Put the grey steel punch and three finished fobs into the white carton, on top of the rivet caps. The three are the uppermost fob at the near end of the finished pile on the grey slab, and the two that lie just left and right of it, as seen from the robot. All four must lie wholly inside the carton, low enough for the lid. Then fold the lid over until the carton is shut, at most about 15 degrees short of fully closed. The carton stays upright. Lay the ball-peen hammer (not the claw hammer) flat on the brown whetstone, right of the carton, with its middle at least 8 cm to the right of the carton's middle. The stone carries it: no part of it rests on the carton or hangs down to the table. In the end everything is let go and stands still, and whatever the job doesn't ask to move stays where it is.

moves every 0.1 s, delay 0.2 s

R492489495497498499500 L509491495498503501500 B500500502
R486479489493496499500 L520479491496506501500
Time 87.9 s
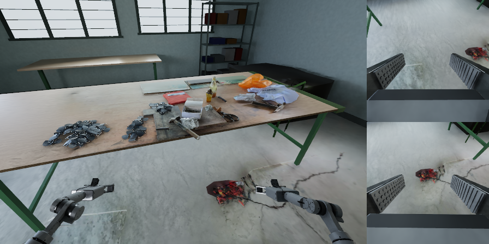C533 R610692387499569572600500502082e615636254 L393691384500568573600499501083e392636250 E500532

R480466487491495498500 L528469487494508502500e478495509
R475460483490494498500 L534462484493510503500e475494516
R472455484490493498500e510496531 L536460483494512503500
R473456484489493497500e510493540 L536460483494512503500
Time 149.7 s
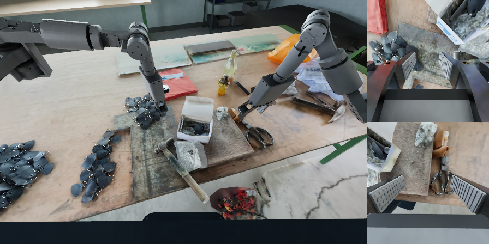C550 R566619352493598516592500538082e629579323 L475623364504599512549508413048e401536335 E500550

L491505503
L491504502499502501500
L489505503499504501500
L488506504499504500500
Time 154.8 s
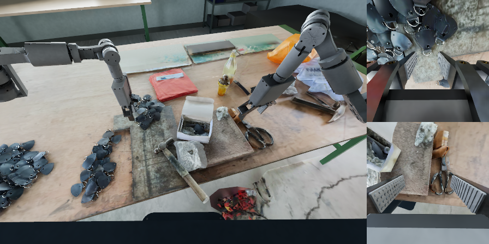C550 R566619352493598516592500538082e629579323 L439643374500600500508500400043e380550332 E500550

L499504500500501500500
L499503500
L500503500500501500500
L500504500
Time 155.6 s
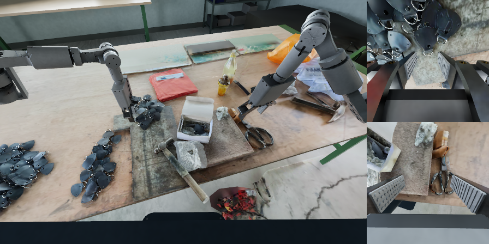C550 R566619352493598516592500538082e629579323 L438646374501600500505500400043e380551332 E500550

L500504500
L500504500
L500504500
L500503500
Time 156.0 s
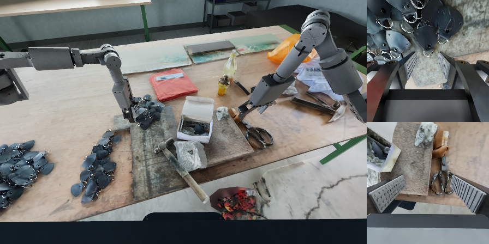C550 R566619352493598516592500538082e629579323 L438647375501600500505500400043e381552332 E500550

L500503500
L500504500
L500505500
L500504500
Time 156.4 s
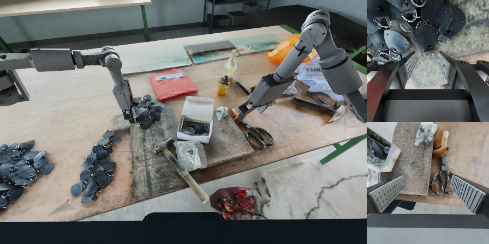C550 R566619352493598516592500538082e629579323 L438649375501600500505500400043e381553332 E500550

L500502500
L500502500
L500503499
L500503499
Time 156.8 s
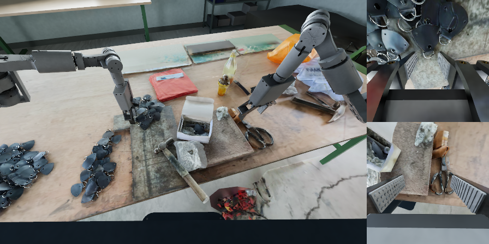C550 R566619352493598516592500538082e629579323 L438650375500600500505500400043e381553331 E500550

L500503500
L500503500
L500500500
L500500500
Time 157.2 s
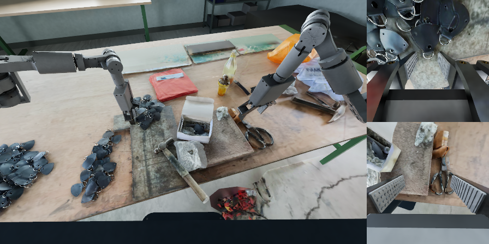C550 R566619352493598516592500539082e629579323 L438651375501600500505500400043e381554331 E500550

L500500499
L500499499
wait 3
L500499500500500500495
L500498500500500500495
L500499500500500500493
L500499501500500500493
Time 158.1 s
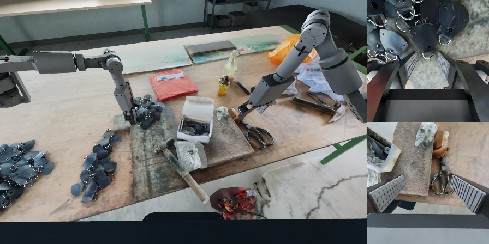C550 R566619352493598516592500538082e629579323 L438650374500600500504500400038e381554331 E500550

L500500500500500500493
L500500500500500500493
L500500500500500500493
L500500500500500500495
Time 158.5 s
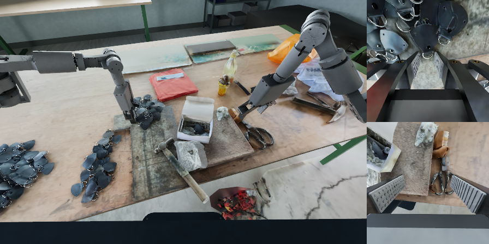C550 R566619352493598516592500538082e629579323 L439650374500600500504500400028e381553332 E500550

L500500500500500500493
L500500500500500500493
L500500500500500500495
L500501500500500500493
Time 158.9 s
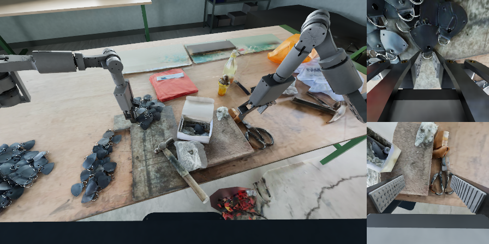C550 R566619352493598516592500538082e629579323 L439650374500600500504500400019e381553332 E500550

L500500500500500500495
L500500500500500500495
L502488500500500500507
L503474499
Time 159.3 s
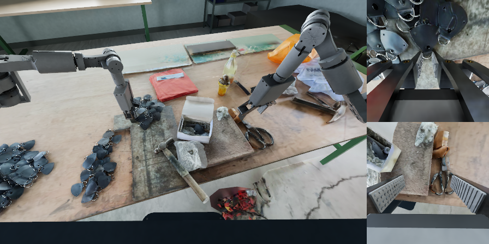C550 R566619352493598516592500538082e629579323 L439650374500600500504500400019e381552332 E500550

L519469495
L535468490501501499500
L542469486
L544469486
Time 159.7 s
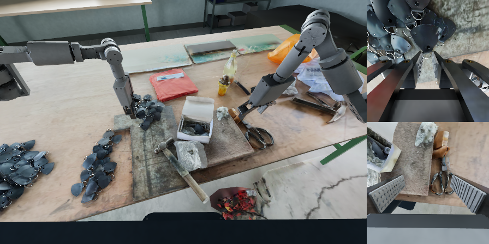C550 R566619352493598516592500538082e629579323 L446638372501600501504500400019e385547333 E500550

L545469486501502499500e531492504
L545470486e531494503
L540474486
L534477489501501499500
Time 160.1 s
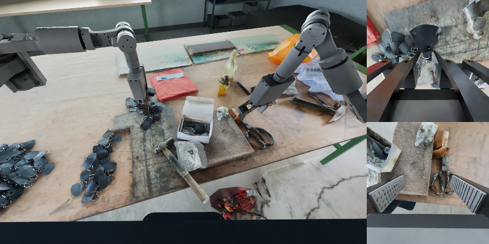C550 R566619352493598516592500538082e629579323 L464626366501600501503501400019e396542335 E500550

L524485493
L516493495
L513495496
L509496497
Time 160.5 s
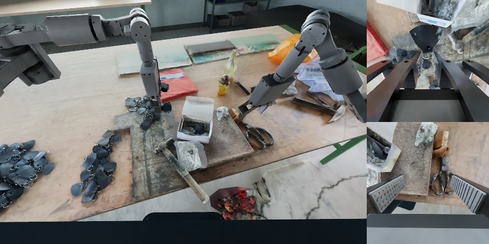C550 R566619352493598516592500538082e629579323 L476618362503600502502502400019e406539336 E500550

L509500496501501500500
L512502496
L513502495
L509501497501501499500
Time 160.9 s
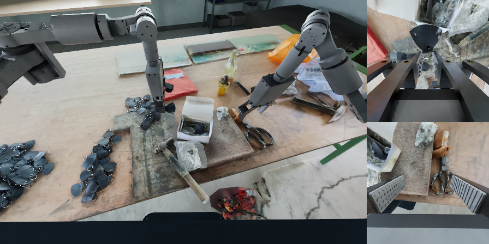C550 R566619352493598516592500538082e629579323 L480618360502600502501502400019e409539335 E500550

L509504497e505507499
L510507496e508509499
L511508495
L508505497500501500500
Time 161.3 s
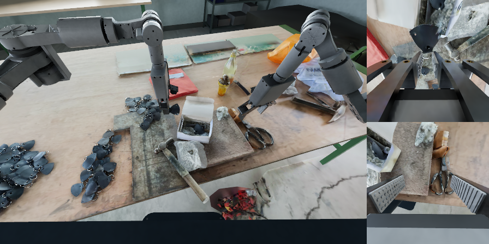C550 R566619352493598516592500538082e629579323 L484620359503600503500503400019e412540335 E500550

L508506497
L510508496501501499500
L510508496
L507506497
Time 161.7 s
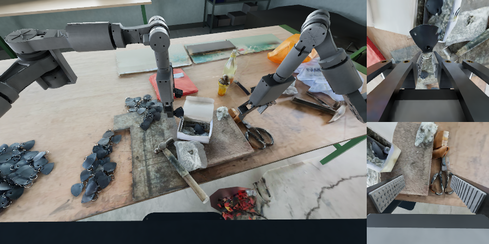C550 R566619352493598516592500538082e629579323 L489623358504600504499504400019e416542335 E500550

L507506497
L509507497501501500500
L509507497
L508507497
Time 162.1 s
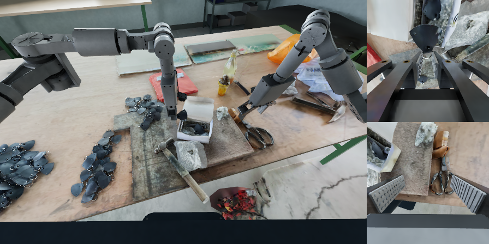C550 R566619352493598516592500538082e629579323 L492625357504600505498505400019e418543334 E500550

L507506497500501499500
L506505497
L505505498
L506504498
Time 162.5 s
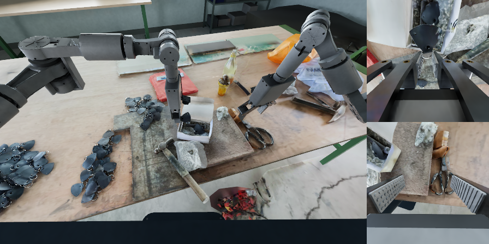C550 R566619352493598516592500538082e629579323 L495628355505600505497505400019e421545334 E500550

L505504498
L505504498
L504503499501501500500
L503503499
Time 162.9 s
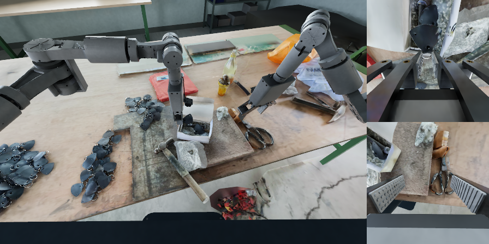C550 R566619352493598516592500538082e629579323 L497630355505600505497506400019e423546333 E500550

L503503498
L503502498
L503502499
L503503499e501506499
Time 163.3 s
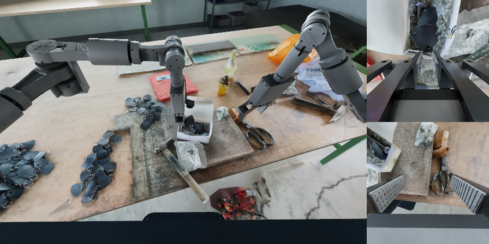C550 R566619352493598516592500538082e629579323 L499631354505600506496506400019e424547333 E500550

L503503499e501506499
L504503498
L504502499500500499500
L503502499
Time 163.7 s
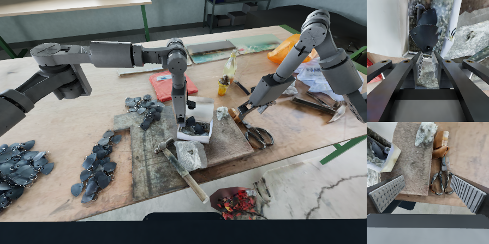C550 R566619352493598516592500538082e629579323 L500632354505600506496506400019e425548332 E500550

L503503499
L503502499
hold
hold
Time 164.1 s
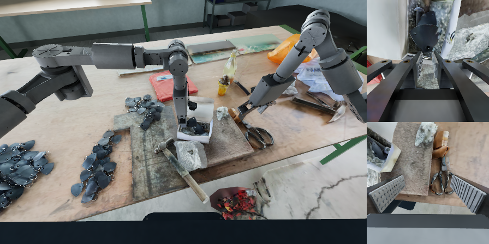C550 R566619352493598516592500538082e629579323 L501632353506600506496506400019e425549332 E500550

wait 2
L500502500
L500504499
L500505499
L500504500
L500503500
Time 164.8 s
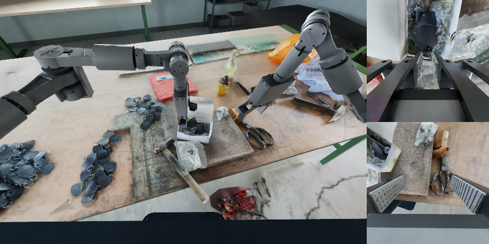C550 R566619352493598516592500538082e629579323 L501634353506600506497506400019e426549332 E500550

L500503499
L500504499
L500504500
L500505500
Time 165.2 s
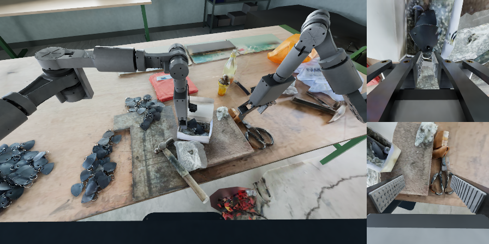C550 R566619352493598516592500538082e629579323 L501635353506600506497506400019e426550332 E500550

L500504500
L500503500
L500504500
L500504499
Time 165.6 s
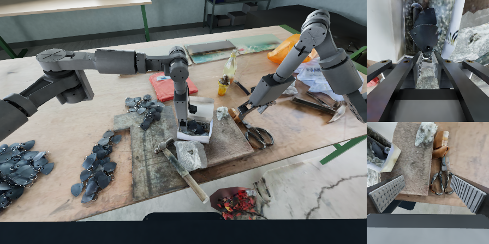C550 R566619352493598516592500538082e629579323 L501637353506600506497506400019e426551332 E500550

L500504499
L500503500
L500504500
L501504500
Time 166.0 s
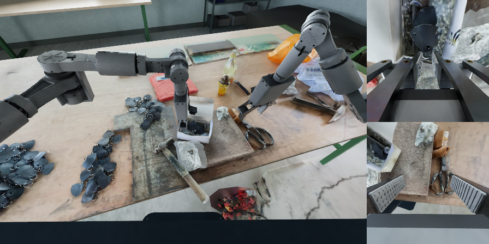C550 R566619352493598516592500538082e629579323 L501638353506600506497506400019e426552332 E500550

L500504500
L500504500
L500504500
L500504500
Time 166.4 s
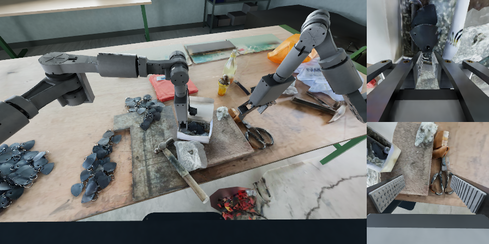C550 R566619352493598516592500538082e629579323 L501640353506600506497506400019e426553331 E500550

L500504500
L500504500
L500504499e500497501
L500503499e500496501
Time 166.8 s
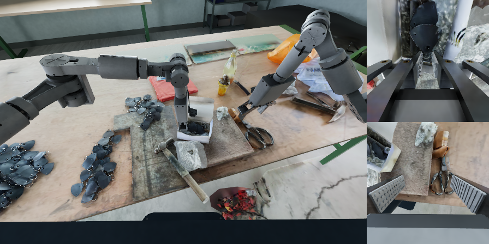C550 R566619352493598516592500538082e629579323 L501641353506600506497506400019e426554331 E500550

L499503501
L499504501
L500504500
L500503500
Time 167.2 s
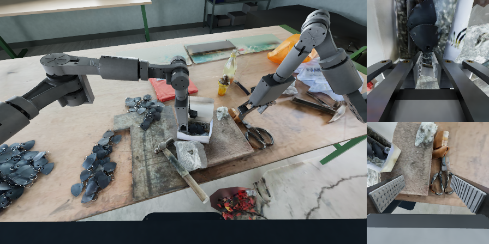C550 R566619352493598516592500538082e629579323 L502643353506600506496506400019e426553331 E500550

L500503500
L500503500
L500504500
L500504500
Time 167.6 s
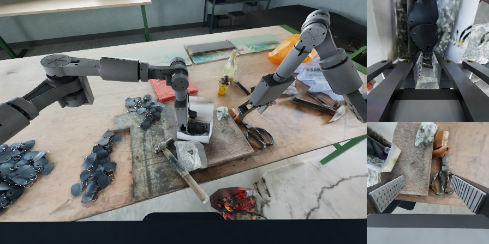C550 R566619352493598516592500538082e629579323 L501644353506600506497506400019e426554331 E500550

L500505499
L500505499
L500500500
L500500500
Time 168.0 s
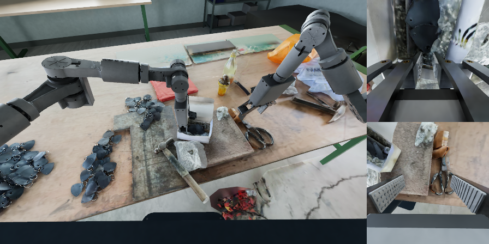C550 R566619352493598516592500538082e629579323 L501646353506600506497506400019e426555331 E500550

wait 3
L500500500500500500514
L500501500500500500511
L500501500500500500508
hold
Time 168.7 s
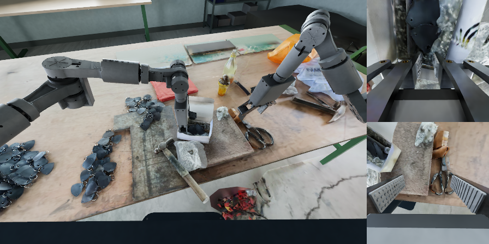C550 R566619352493598516592500538082e629579323 L501646354506600507497507400027e426555331 E500550

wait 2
L500488500
L500475500
L498468503
L496464506
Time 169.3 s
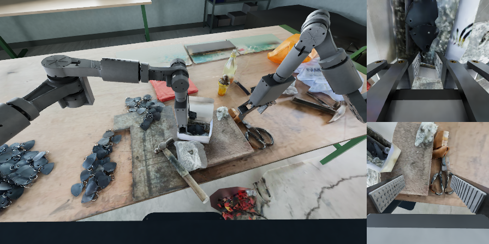C550 R566619352493598516592500538082e629579323 L502642352506600506496506400028e426552332 E500550

L484466516501502500510
L473470525501504500510
L472475525501503500513
L475478522501503500508
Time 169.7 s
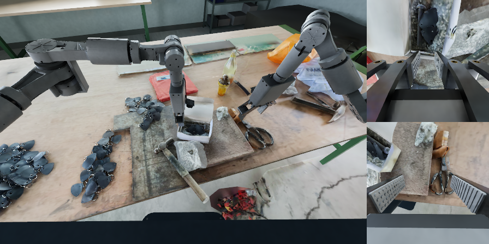C550 R566619352493598516592500538082e629579323 L495628358506600506493506400035e421545333 E500550

L482486516501502500509e487499502
L488493512501501500506e492503501
L491495508500501500505
L494497505
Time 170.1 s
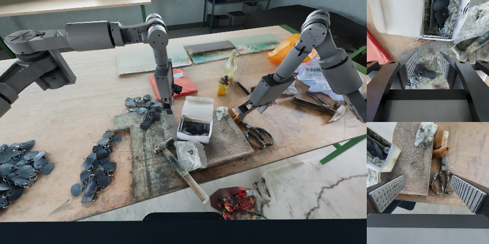C550 R566619352493598516592500538082e629579323 L486621365506600507489508401044e414542335 E500550

L494500506500501500506
L491502508500503501506
L489503509501502501505
L494502505
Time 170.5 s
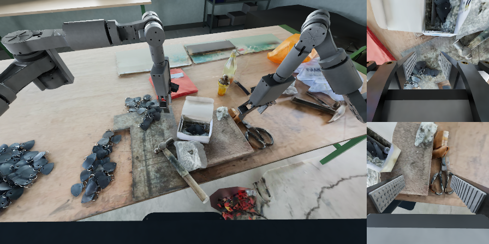C550 R566619352493598516592500538082e629579323 L482621368505600507486507401049e411543335 E500550

L495505505500502500505
L493508507500503500505
L491510507500502501505
L495506504
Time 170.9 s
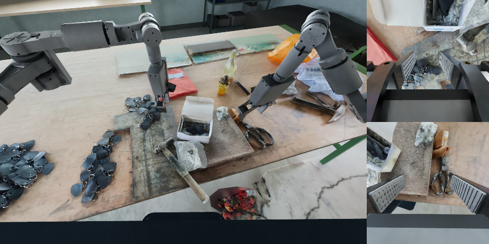C550 R566619352493598516592500538082e629579323 L480623370505600507484508402051e410543335 E500550

L496506504501501500505
L494509506501502500505
L492511506500502500500
L495507503
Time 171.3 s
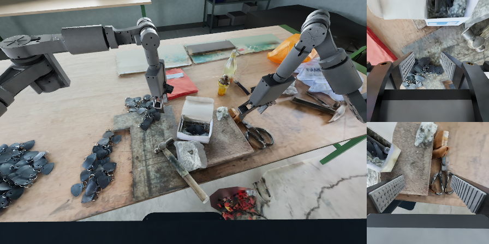C550 R566619352493598516592500538082e629579323 L477627372505600507481508402055e408546335 E500550

L495507504500502501505
L494509506501503501505
L493510506
L496507503
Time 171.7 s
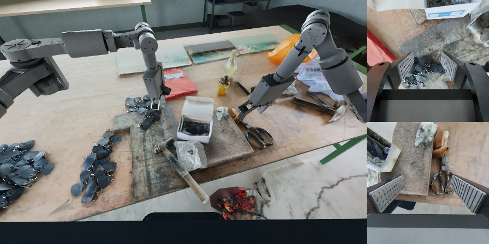C550 R566619352493598516592500538082e629579323 L475630374504600508478509403058e407547335 E500550

L496506503500502500505
L495508505500503500505
L494509505
L494508504501501501500
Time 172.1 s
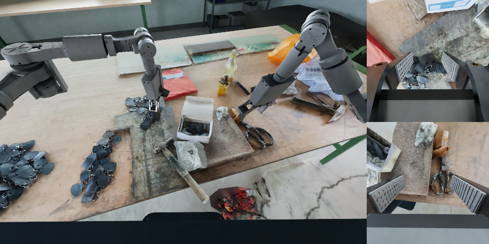C550 R566619352493598516592500538082e629579323 L473633375504600508475509404061e406549335 E500550

L497504503
L498503503500501500505e499507499
L497505503500501500505e499508499
L496506502
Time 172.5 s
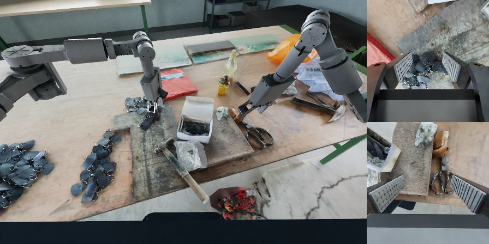C550 R566619352493598516592500538082e629579323 L470636378503600509474509404063e405551335 E500550

L497505503500501500500
L497504503
L497504502500501500500
L497504503
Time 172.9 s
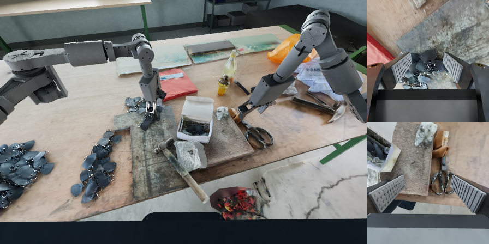C550 R566619352493598516592500538082e629579323 L470638378504600508473509404064e404553334 E500550

L498502502
L499502501501501501500
L499504501
L499504501
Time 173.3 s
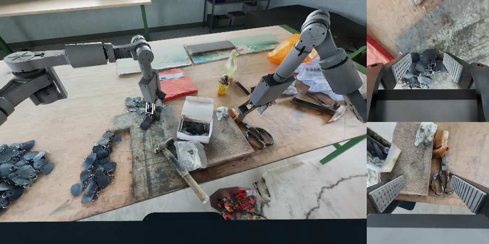C550 R566619352493598516592500538082e629579323 L469639379503600509471509405064e404554334 E500550

L499504501
L499504501
L499504502
L499504502
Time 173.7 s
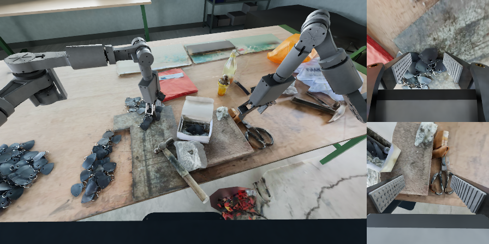C550 R566619352493598516592500538082e629579323 L468641379503600509471509405064e404554334 E500550

L499503501
L499504501500501500500
L499503501
hold
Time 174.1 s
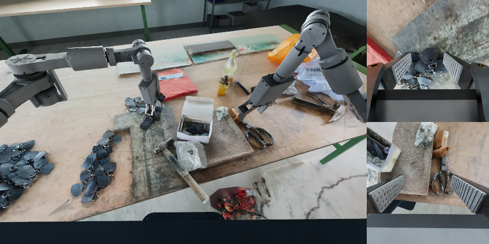C550 R566619352493598516592500538082e629579323 L468642379503600509471509405064e404555334 E500550

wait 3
L500501501
L500503501
L500505500500501500500
L500505500
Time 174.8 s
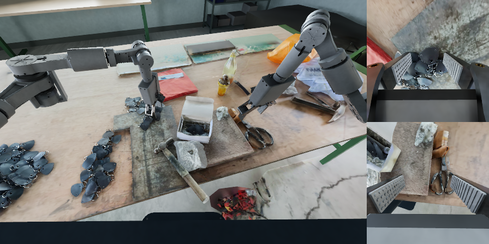C550 R566619352493598516592500538082e629579323 L468643380503600509471509405064e404556334 E500550

L500503500
L500503500500501500500
L500504500
L500505500
